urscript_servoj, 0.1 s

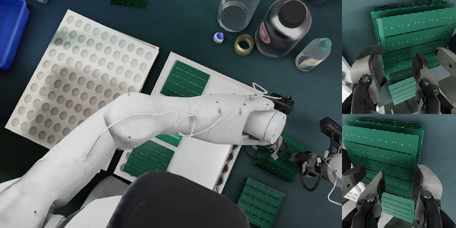R joints 17 -29 -46 -94 41 13 40, 374 -285 57, 4 36 -93, -8 -93 -36, 37. L joints 10 -108 16 -45 -48 37 -36, 380 -203 57, -2 -37 -93, -8 -93 37, 38. Camera 181 18 1255, 14 6 -99, 41 -91 0
servoj([0.2936, -0.5081, -0.8064, -1.6387, 0.7160, 0.2317, 0.6939]) # right
rq_move(176) # right
servoj([0.1773, -1.8773, 0.2821, -0.7852, -0.8436, 0.6504, -0.6253]) # left
rq_move(173) # left

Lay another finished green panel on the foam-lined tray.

servoj([0.2923, -0.5105, -0.8018, -1.6478, 0.7210, 0.2263, 0.6928]) # right
rq_move(177) # right
servoj([0.1775, -1.8736, 0.2752, -0.7948, -0.8475, 0.6470, -0.6243]) # left
rq_move(177) # left
